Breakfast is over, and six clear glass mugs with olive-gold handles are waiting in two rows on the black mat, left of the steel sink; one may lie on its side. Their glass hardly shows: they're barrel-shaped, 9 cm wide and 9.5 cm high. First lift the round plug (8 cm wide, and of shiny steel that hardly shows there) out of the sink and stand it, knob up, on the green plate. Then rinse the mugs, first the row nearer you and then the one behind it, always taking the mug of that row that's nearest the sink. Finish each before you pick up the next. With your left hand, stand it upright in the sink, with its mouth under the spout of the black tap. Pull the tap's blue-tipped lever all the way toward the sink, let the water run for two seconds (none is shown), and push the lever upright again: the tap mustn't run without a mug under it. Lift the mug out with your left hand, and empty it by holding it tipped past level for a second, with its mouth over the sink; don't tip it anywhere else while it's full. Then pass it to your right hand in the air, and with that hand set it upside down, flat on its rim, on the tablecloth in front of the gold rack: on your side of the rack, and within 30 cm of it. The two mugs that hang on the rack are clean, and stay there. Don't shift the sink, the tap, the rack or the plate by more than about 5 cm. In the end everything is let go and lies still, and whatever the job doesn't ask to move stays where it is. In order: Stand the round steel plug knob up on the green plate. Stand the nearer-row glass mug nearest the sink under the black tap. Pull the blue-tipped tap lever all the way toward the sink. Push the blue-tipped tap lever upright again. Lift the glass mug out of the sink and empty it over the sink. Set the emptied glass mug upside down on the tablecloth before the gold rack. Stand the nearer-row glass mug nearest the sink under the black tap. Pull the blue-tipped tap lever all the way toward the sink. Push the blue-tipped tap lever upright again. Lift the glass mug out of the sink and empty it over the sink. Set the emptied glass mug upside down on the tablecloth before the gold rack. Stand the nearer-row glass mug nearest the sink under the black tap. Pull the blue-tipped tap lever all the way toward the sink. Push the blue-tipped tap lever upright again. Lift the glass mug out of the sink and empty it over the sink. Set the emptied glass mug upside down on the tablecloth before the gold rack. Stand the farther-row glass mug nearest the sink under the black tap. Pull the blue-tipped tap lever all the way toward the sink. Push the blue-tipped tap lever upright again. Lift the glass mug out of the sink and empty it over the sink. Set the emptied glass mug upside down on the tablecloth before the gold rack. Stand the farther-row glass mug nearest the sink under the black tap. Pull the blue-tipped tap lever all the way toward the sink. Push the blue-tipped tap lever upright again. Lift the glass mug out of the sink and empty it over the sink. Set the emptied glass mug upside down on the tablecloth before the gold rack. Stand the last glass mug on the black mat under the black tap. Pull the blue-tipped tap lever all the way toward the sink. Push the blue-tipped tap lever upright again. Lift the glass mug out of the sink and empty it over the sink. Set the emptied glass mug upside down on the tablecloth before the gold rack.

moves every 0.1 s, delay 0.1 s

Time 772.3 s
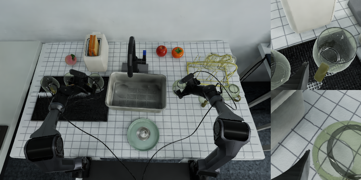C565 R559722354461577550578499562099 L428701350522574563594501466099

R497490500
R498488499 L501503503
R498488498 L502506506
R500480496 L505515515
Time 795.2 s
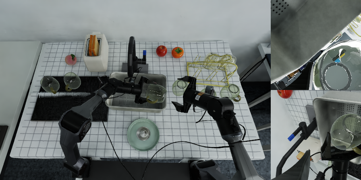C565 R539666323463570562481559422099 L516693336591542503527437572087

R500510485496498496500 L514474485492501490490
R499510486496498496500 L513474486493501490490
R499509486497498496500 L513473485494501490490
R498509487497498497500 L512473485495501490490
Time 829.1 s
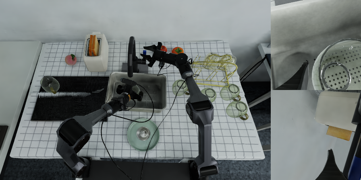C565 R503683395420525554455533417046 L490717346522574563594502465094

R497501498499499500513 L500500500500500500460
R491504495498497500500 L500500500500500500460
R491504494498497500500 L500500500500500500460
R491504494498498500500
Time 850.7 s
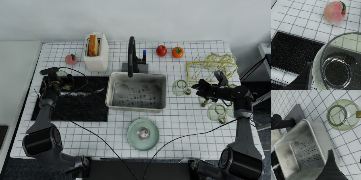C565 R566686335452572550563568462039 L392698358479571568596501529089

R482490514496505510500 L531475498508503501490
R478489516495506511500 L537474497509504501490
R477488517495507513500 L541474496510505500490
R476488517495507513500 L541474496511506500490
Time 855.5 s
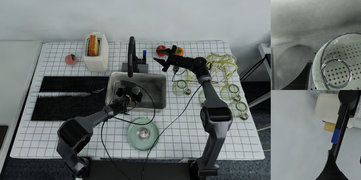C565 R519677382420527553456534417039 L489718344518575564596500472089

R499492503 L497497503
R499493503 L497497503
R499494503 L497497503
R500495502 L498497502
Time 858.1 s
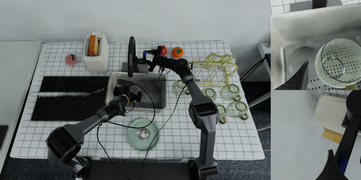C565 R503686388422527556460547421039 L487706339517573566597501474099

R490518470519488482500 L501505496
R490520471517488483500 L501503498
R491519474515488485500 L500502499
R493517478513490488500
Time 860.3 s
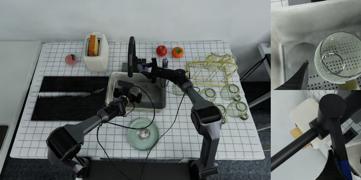C565 R500697375422536551501583444039 L487707338517574565596501473099

R498503496
R498502496
R498502497
R498502497
R498502497
R498502497
R498502497
R498502498
R499502498
R499502498
R498502498
R498502498
R498502498
R499502498
R498502498
R498502498
R499502498
R499502498
R498502498
R498502498
R498502498
R498502498
R499502498
R498502498
R498502498
R498502498
R498502498
R499502498
R499502498
R498502498
R498502498
R498498500
R498495503
R498486509498500502500
R497478516498501503500
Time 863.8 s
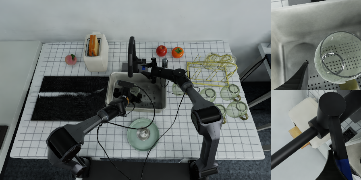C565 R500696374421537549503582443039 L487707338517574565596501473099

R501472525494506508500
R508467534491511511500
R513466538488515514500
R517467539487517516500
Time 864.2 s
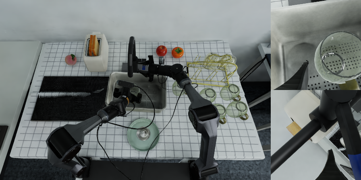C565 R495693375418538543500576435039 L487707338517574565596501473099

R520470540486518517500
R521471542486519518500
R523471544486519518500 L502503503
R525473545486519518500 L503506506
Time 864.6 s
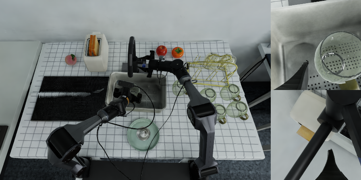C565 R495689380416534543484560421039 L487707338517574565596501473099

R526476545487519517500 L505511511
R527479542489517515500 L506512515
R527480538492516513500 L507510516
R526482533496514509500 L505504512
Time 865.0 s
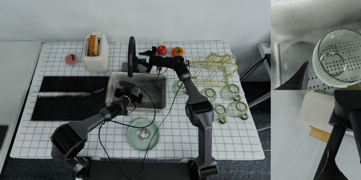C565 R496687386416531545469541414039 L488712340517575563596502473099

R526483530499513507500 L504502511
R526483529501512506500 L503501511
R526483529501512506500 L503502512
R526483529501512506500 L503503511
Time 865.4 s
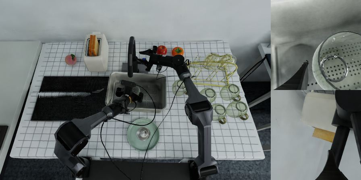C565 R496687388416530545466535413039 L489715342517575564596502473099

R526483529501512505500 L503502510
R526483528502512505500 L503501510
R526484526503512504500 L503501510
R525484526504511504500 L502499508
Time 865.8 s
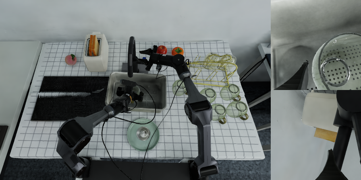C565 R497687388416530545464532412039 L490717344517575564596502473099

R525484526504511504500 L502498506
R525483525504511504500 L501497505
R522485523504510503500 L501496505
R517487518503508502500 L501496505
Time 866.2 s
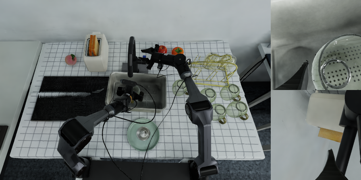C565 R499686391417528548461532414039 L490717345517575564596502473099

R511490512503506502500 L501496505
R508493508502504501500 L501497504
R506495504 L501498502
R504497501 L500499501
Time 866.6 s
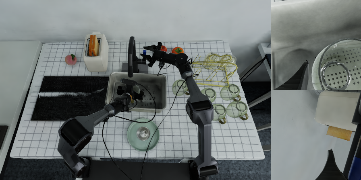C565 R502684394419526553455532417039 L490716346517575564596501473099

R503497501
R503497501
R503497501
R503498501
R503498501
R502498501
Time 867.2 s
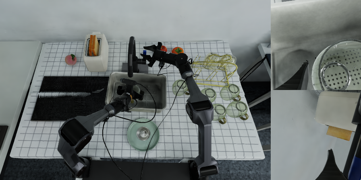C565 R502684394419526553456533417039 L490716346517574565596501473099

R502498501
R502498501
R502498501
R502499501
R502499501
R502499501
R501499501
R501499501
R501499501
R501499501
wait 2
R501499501500500500526 L500500500501500500460
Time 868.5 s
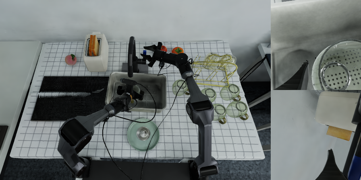C565 R502683394419526553456533417039 L490716346517574565596501473099

R501499501500500500526 L500501500501500500460
R497501498499499500513 L500501500500500500460
R491504494498497500500 L500501499500500500460
R491504494498497500500 L500501498500500500460
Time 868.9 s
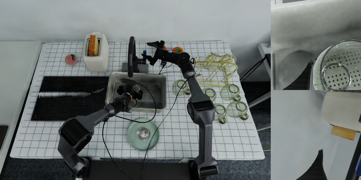C565 R505682396421525556453534419065 L490716346517574565596501474087

R491504494499497500500
R491504495
R493504494 L501497499
R494503493 L502494499
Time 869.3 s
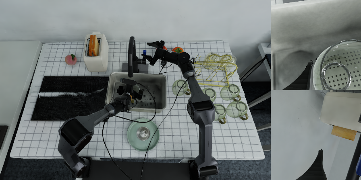C565 R505682396421525556453534419065 L490716346517574565597501474087

R497502491 L507489499499499497490
R500501489 L511484498498497494490
R504499485 L519480497495494488490
R507497482498497501500 L526476497494493484490
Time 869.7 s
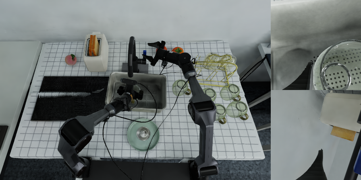C565 R507682395422526556453535419065 L491716345517576563597498476087

R510495477498497500500 L531476497492492480490
R512494474499497498500 L533479496491491478490
R512494469499497496500 L532483495489491478490
R512494467498496495500 L530487495488491479490
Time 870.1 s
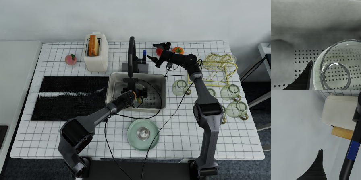C565 R514679390424528558452536420065 L499712344526579556597477488087

R513494463498496492500 L527488495488492479490
R513496461498496490500 L524487496487491479490
R513497459497497488535 L520485498487491479490
R512499457497497487535 L517482500487491479490
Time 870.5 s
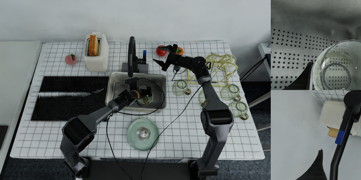C565 R521675381427535559455541421072 L506711341536582545591458504087

R511500455496497487520 L513479501487491479490
R511501455496498487500 L511477501487491479490
R510501454496498487500 L510474500486492478490
R509502454496498487500 L509471499486492478490
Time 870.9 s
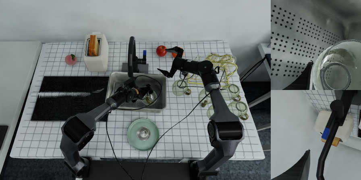C565 R527672369434546560461547421099 L509709340547582534580445523087

R508503454496498488500 L508467498487493478490
R507504453496498488500 L509464496487493477490
R505506452495498488500 L509460495487494477490
R503506451495498488500 L510459492487495476490
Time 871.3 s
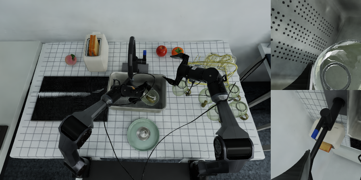C565 R533669356443555561467552422099 L509705339560577523565436541087

R502507450495497488500 L511460490486496477490
R502507450495497488500 L513461488486496477490
R502508450496497488500 L515463486485497477490
R502508450496498488500 L518464486485498476490
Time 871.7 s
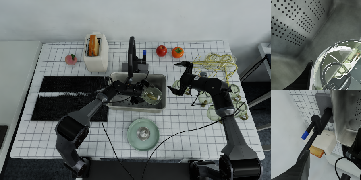C565 R536667342451562561473556422099 L511698337574566515548433557087

R503509452495498488500 L520464486485499476490
R503510456495498489500 L520465488486500478490
R501511465495498492500 L517470491489500482490
R501512470495498493500 L516474492490501484490
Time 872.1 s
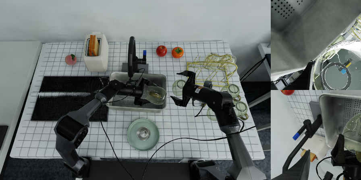C565 R538666329459567562479559422099 L515691333585552508532436569087

R501511474495498494500 L516475494490501484490
R500511475496498494500 L516475494491501485490
R499511479496498495500 L513475495493501486490
R499512481495498495500 L512475495495501487490
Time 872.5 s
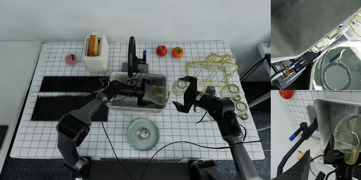C565 R540665323464569562482560422099 L518690332590543504525441577087

R499512483495498496500 L512475495496502488490
R499512483495498496500 L512476494496502488490
R499511483496498496500 L513476493495502488490
R499511484496498496500 L512475493496502489490
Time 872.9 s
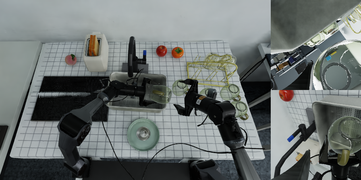C565 R540665320466570563483561423099 L520688332593536503520444581087

R499511485495498497500 L511476493496503489490
R498512488495497497500 L509478494498503491490
R497512490495497498500 L507479495499502492490
R496512492495497498500 L506479496500502493490
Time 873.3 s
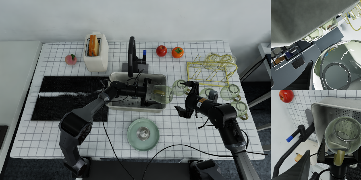C565 R541665318467571563484561423099 L522687332595532501517447583087

R496512492495497498500 L506479496501502493490
R496512492495497498500 L506479495501502494490
R496512492495497498500 L505482496501502495490
R497510494496498498500 L503486497501502496490
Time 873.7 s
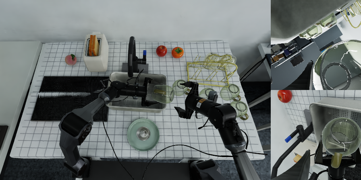C565 R541666317467572562485560422099 L523685331596529500516447583087

R498506496 L501490499
R499504499 L500494500
R500502500 L499497500
hold
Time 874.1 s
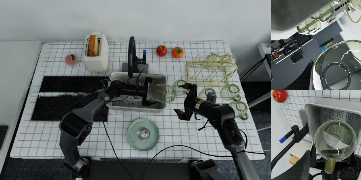C565 R540668316467574559487559420099 L523683330596527499516446583087

hold
hold
hold
hold
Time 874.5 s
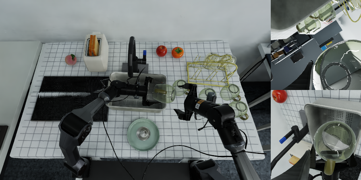C565 R540668316467574559487558420099 L523682330596526499516446583087

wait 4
R498503502
R497506505
R493513511
R490516516
R491512514501500501500
R492511514
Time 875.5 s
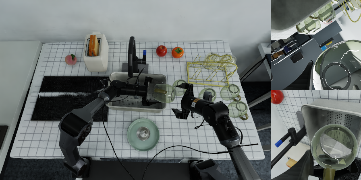C565 R538673318468575557487556418099 L523682331596526499516446583087

R493510513
R492510512
R493507510
R494505508
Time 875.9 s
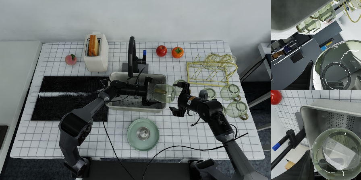C565 R536677322468576557487556418099 L523682331596526499516446583087

R495504507
R495504507
R495505507
R496503506
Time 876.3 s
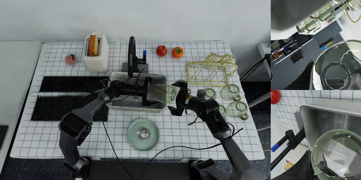C565 R535680323468576557487556418099 L523682331596526499516446583087

R497502506
R497501506
R497501505
R498499503
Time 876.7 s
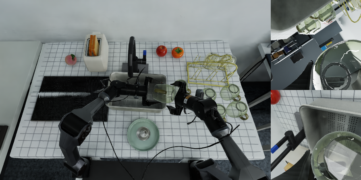C565 R534681325468575557487556418099 L523682331596526499516446583087

R499498502501500501460
R499498502501500501460
R499499501501500500460
R499499501501500500460 L500499502
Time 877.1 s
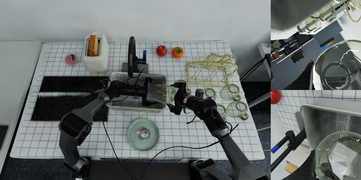C565 R534681325468575558487557419084 L523683330596526498516446582087

R499499501500500500460 L500499502
hold
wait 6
L501499501500499500514
L501500500500499500514
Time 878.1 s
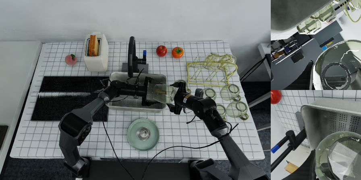C565 R534681325468575558487557419084 L523682330596526499516446582087

L501500500500499500512
R500498499 L501504499
R500498499 L501504499
R500498499 L500504499
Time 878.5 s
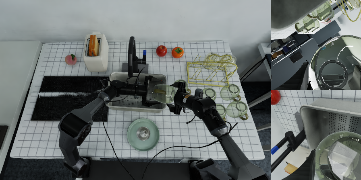C565 R534682325468576557487556418084 L523681331597526500515445582099

R499498499 L500504499
R502496499 L497504499
R505495498 L494504498500501502500
R511493496502498499490 L485500494
R518492494504496497490 L476496491
R523492494505493494490 L467494485
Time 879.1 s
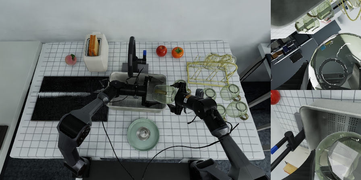C565 R535681325468576557489556418084 L522680330597525500514445582099

R524493495506492492490 L462495482499500502500
R520493496506493493490 L467499481499501503500
R520494498508490492490 L468501479499502503500
R522496500510487489490 L468501476498503503500
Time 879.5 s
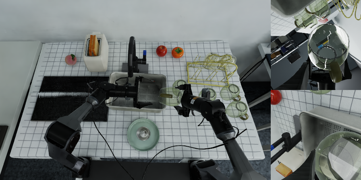C565 R542681322469577556502559419084 L511674326597525503512444582099

R522499502511485487490 L472503480498503503500
R522502503512484486490 L478506486497503502500
R520504504512484486490 L486509491497503502500
R520505506512484485490 L492511493497503503500
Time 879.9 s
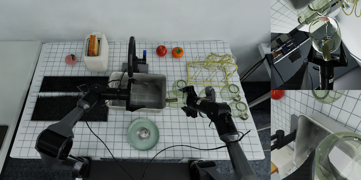C565 R549683321471578556526563426084 L503671322597524502512444582099

R519505509513484485490 L496511494498503503500
R519505510513484485490 L496511495498502503500
R518507511513484485490 L497510496498502502500
R517508511513485485490 L497510496498502502500
